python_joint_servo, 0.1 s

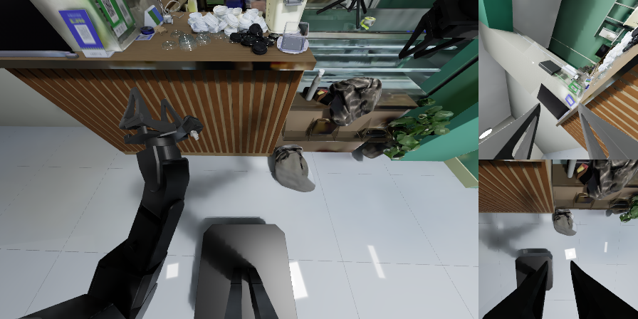R joints -83 62 67 -90 -78 -26 89, 616 -407 178, 35 0 -94, 0 -100 0, 36. L joints -5 -14 -17 130 -69 9 -35, 472 214 156, 86 23 46, 52 -38 -77, 60. Torso joints 15. Base. Camera 219 27 338, 50 1 -87, 0 -100 -1
right.servo_j([-1.453, 1.077, 1.161, -1.573, -1.355, -0.455, 1.556])
right.gripper.move(0.036)
left.servo_j([-0.081, -0.252, -0.293, 2.267, -1.199, 0.160, -0.604])
left.gripper.move(0.060)
torso.move(0.015)
base.move(0.000, 0.000, 0.000)

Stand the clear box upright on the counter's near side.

right.gripper.move(0.035)
base.move(0.010, 0.003, 0.000)
